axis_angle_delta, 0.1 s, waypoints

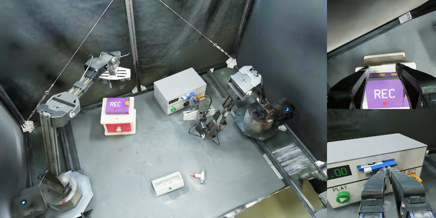R 205 -208 99, 99 -17 1, -17 -99 -2, 0. L 366 124 170, 22 -7 -97, -39 -92 -3, 42. Camera -480 242 1075, 56 -24 -80, -39 -92 0

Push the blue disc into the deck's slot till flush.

right position: 0.6 0.1 0.0; rotation: -0.77 0.62 0.17 0.6
left position: -0.4 -0.6 0.5; rotation: -0.84 -0.45 -0.29 1.4; gripper: 4.2
